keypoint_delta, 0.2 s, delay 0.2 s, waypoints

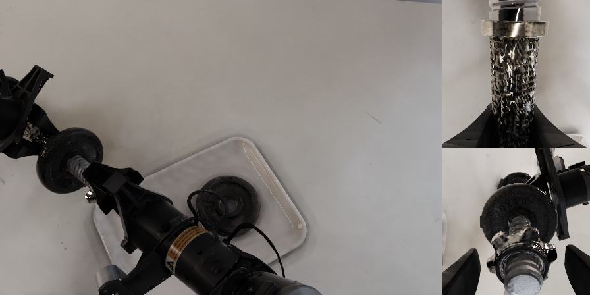R -136 532 234, -73 27 63, -26 -96 11, 68. L -245 584 333, 43 90 11, 54 -35 76, 23. Camera 647, 0 88 48, 100 0 0

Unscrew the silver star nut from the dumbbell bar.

R501502501442462447554536548 L500500500488508482512492517
